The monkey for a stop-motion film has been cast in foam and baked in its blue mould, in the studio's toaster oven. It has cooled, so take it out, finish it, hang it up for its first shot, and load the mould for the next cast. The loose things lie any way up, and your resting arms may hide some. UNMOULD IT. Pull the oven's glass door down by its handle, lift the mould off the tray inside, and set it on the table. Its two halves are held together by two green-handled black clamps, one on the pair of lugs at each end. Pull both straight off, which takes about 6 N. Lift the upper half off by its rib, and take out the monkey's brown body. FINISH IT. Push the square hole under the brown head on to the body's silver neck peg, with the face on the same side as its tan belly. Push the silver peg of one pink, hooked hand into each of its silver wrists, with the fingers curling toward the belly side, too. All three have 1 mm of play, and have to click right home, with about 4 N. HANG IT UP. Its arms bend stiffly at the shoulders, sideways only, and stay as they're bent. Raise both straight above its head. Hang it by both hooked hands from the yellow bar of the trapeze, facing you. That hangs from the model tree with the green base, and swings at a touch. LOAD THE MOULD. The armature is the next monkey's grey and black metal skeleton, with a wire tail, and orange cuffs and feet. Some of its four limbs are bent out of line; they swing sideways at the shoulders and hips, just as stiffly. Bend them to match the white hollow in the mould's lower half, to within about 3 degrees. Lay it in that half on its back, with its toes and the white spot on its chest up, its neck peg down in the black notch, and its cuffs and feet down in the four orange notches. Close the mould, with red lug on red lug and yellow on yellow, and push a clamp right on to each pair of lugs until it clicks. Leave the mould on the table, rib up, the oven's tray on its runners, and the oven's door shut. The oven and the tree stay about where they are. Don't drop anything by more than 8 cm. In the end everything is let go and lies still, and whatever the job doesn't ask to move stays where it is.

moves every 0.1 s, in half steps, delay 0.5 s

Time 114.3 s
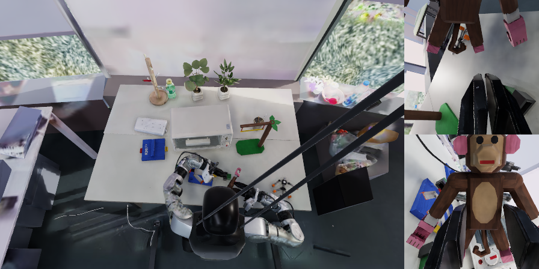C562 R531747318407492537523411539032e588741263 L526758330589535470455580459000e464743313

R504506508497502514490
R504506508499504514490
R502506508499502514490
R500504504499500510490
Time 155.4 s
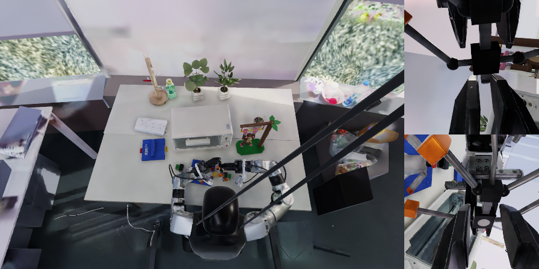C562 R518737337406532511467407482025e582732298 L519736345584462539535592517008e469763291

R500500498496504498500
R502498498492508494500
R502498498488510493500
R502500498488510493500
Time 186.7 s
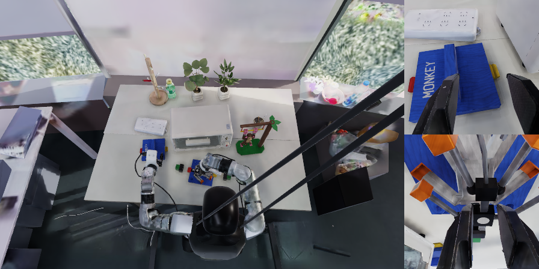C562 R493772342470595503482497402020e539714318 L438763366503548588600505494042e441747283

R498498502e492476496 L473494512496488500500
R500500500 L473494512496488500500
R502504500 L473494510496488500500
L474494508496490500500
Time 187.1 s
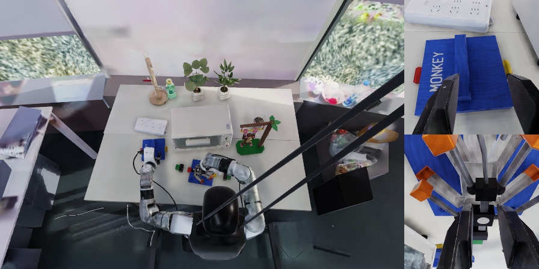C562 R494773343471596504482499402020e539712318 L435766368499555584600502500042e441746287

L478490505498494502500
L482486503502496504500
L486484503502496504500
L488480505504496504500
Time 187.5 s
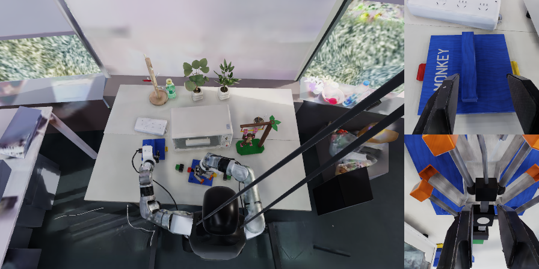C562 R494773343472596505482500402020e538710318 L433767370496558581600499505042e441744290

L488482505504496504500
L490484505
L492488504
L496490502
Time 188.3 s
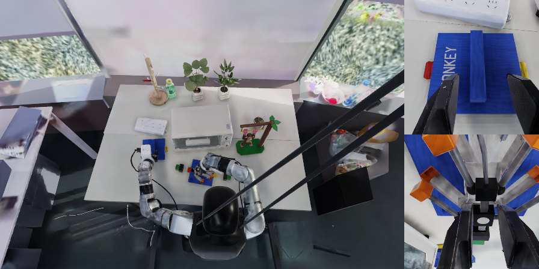C562 R494773343472596505482500402020e538709318 L430767370494560580600500508042e441743292

hold
R496508500
R494514502
R492516502
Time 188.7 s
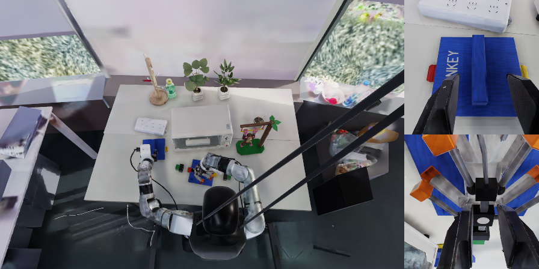C562 R494773343472596505482500402020e538709318 L430766371493559580600501508042e441743292

R494520502
R496520502502500500490
R500520502
R502518500e492500498
R502514498e490498497
R500508496
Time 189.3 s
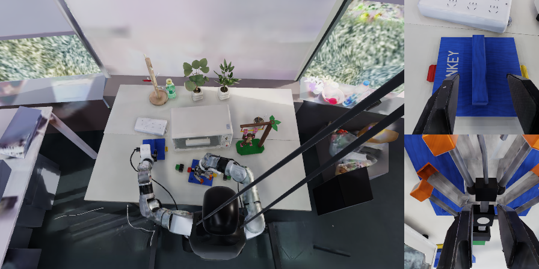C562 R492774344471596505482500402020e536710318 L430766371493559580600501508042e441743292

R502504500
hold
hold
R502502502500500498490
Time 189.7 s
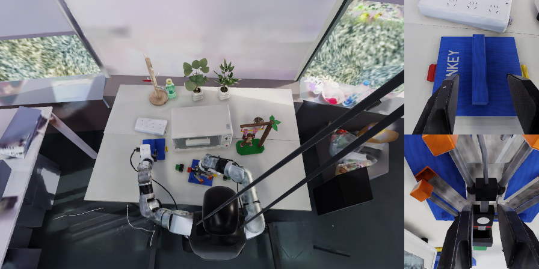C562 R492777344471596507482501402020e535712318 L430766370493559580600501508042e441743292

R504504502500500496490
R504506502
R502508500
R502510500
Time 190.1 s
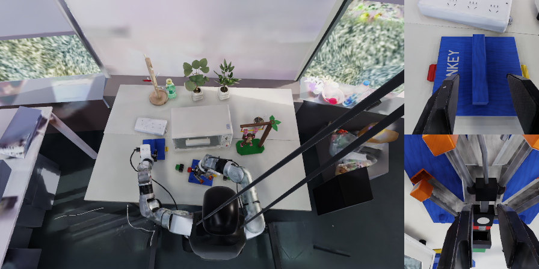C562 R492777344471596506482501402020e535711317 L430766370493559580600501508042e441743292

R502514498
R502516498
R502516498
R502512500
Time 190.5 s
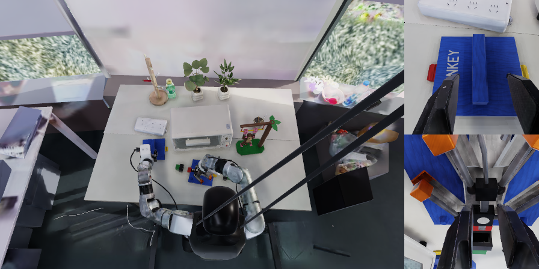C562 R492778344472596506482501402020e534712317 L430766370493559580600501508042e441743292

R502508500
R502506500
R504506498
R504506498
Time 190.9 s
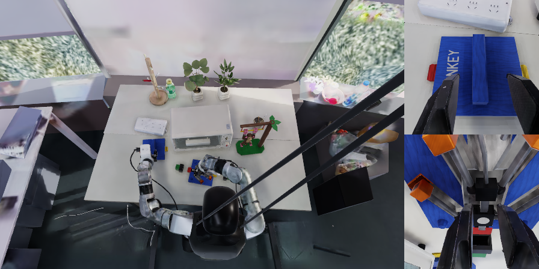C562 R492779344472596506482501402020e534712317 L430766370493559580600501508042e441743292

R504506498
R502504500
R502504500
R504504500
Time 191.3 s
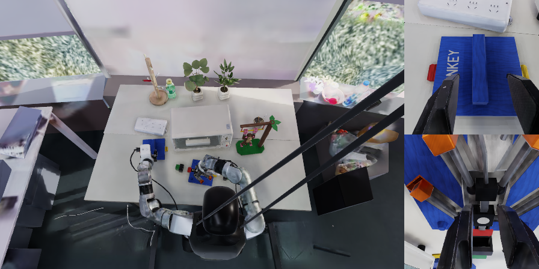C562 R492779344472596506482501402020e533713317 L430766370493559580600501508042e441743292

R502504500
R502504500
hold
hold
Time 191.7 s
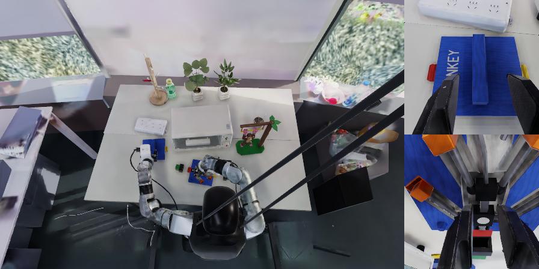C562 R492780344472596506482501402020e534713317 L430766370493559580600501508042e441743292

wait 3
R502502498500502498514 L499520516
R502502500500502498505 L498540530
R500494498500500500507 L496552540
R496482498 L498558538
R504462496 L498546530
R510444495 L499534524498504504500
R514440491496510506522 L503522516498504504500
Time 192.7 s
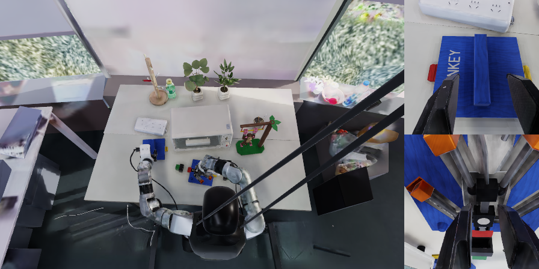C562 R492780344473596506482501402024e534713317 L429767372492559580600500509042e442743293

R513446485492518506522 L507516512
R511464483488530507511 L508508508498504502460
R509480485486536507500 L510504507498504502460
R507488488484540507500 L510502505500504502473
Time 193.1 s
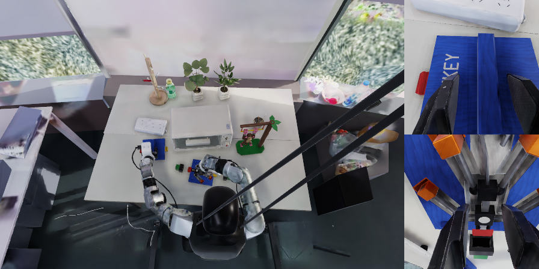C562 R494777345474596507481502402028e535711317 L428775378492559580599500510042e446743300

R509490487484542507500 L510502505500502502484
R507490490484542507500 L510500505500504502484
R507490490486542509500 L510502505500504502484
R505490490486540509500 L510472503
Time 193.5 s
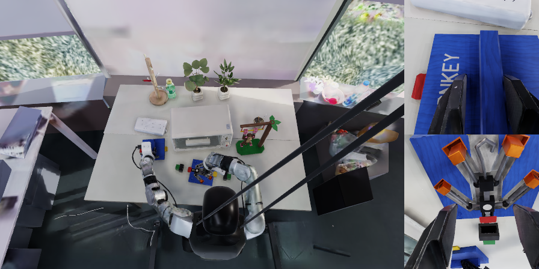C562 R498771344474596508471500404050e540706318 L427777379492559580600501510028e447742302

R505490490486538509500 L506442500
R497490488488526509500 L506442500
R497490490488528509500 L501432486508516496490
R499488490488534509500 L498432466510528491490
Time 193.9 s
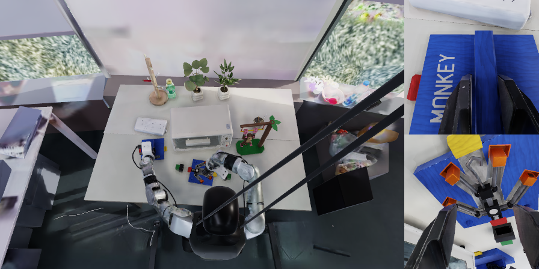C562 R502770343476597508445493417050e544706318 L427777380492559580600501509018e447741302

R497490490490526509500 L500444474510522493490
R499490490490528509500 L509448475512528491490
R502492492488532509500 L506448466513534489490
R506492492486540509500 L495440452515540491490
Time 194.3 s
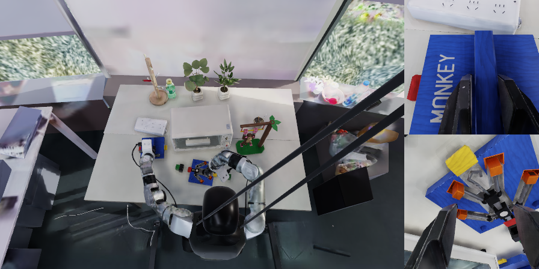C562 R505770343476597508428488431050e547707318 L428771379494561579600502506018e445740301

R503492490486542509500 L501432452517542491490
R503490490486542509500 L511436445517540491490
R503490490486542509500 L520442439515538491490
R498492492490528509500 L522450461514526493490
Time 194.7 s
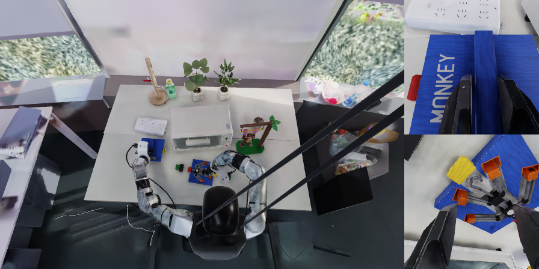C562 R508770342476597508417484446050e551707318 L428764373508559580600499490018e440737295

R498492492492524508500 L539460478512508497490
R498490494492524508500 L557480481506492500490
R500490494490528509500 L573490478502486502490
R500492494490530509500 L577488485504482502490
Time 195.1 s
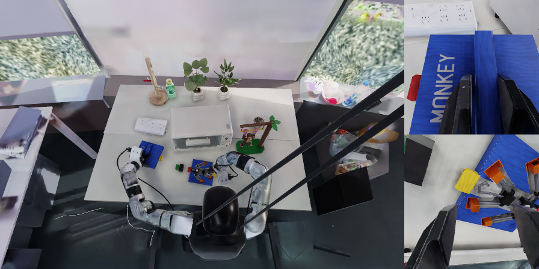C562 R511770342477597507407480470050e555707317 L428758362530555578594496467018e435734288

R500492494490530509500 L573494486502478504490
R500490494490530507500 L571502484498476506490
R500490494490528507500 L571508482496474506490
R502490494490528507500 L571514480494474506490e541562522
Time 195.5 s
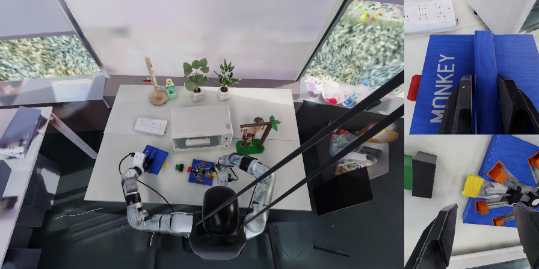C562 R513770341477597507403478486050e559707316 L436757355534554577593495463018e434735279

R502490496492530508500 L571516478494476506490
R504492494490536509500e522508493 L541512482494486506490
R506492494488540509500e522508493 L513506487496494506490
R502488496488542509500 L496502494
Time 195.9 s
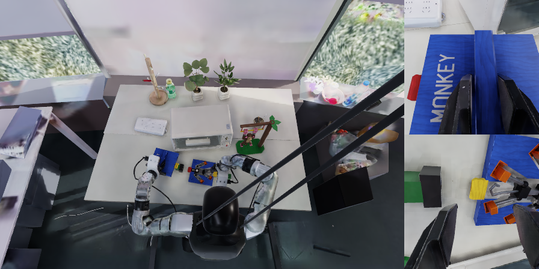C562 R515770341477597507403477502050e561707316 L448758353524556580596497473018e436741275

R502484496490542509500 Le485486491
R504488496488542509500 Le483484491
R506488496488544509500
R506488496488544509500
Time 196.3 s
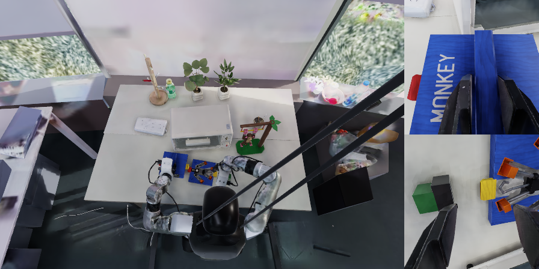C562 R519771340478597506406477525050e564707314 L461761350511559580599500486018e443752279

R508488494488544509500
R506490494488542509500
R506490496490542509500
R506490498490544509500
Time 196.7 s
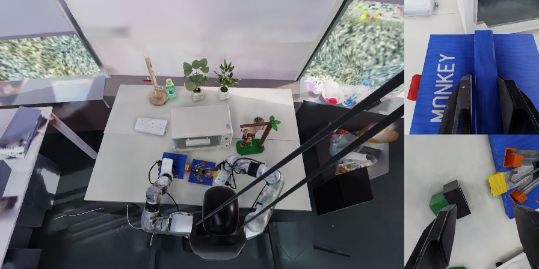C562 R522770339478597505416479550050e567708313 L460761350510559580599502487018e442750278

R508490498490544509500
R508490498490544509500 Le492490496
R508490498490542509500 Le492490496
R506490498490540507500e512510495
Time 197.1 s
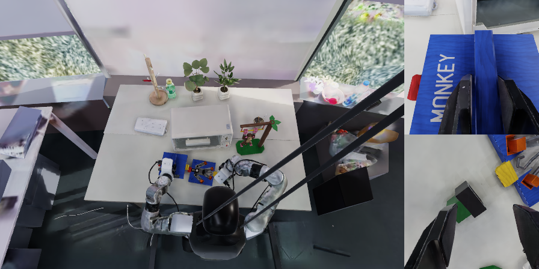C562 R526770338478598504433482572050e570707312 L461761350510559580599501487018e442750278

R506490498490538507500e510510495
R502488500494528506500
R502486500496528506500
R504490500494530506500
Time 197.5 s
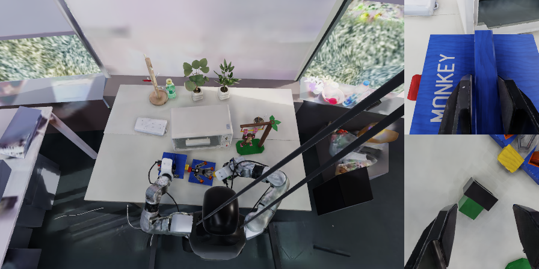C562 R529770338477597503455486588050e572707310 L460761350509559580599501488018e441749278

R502490500494528506500
R496490502498516506500
R492490502502506504500
R492490504
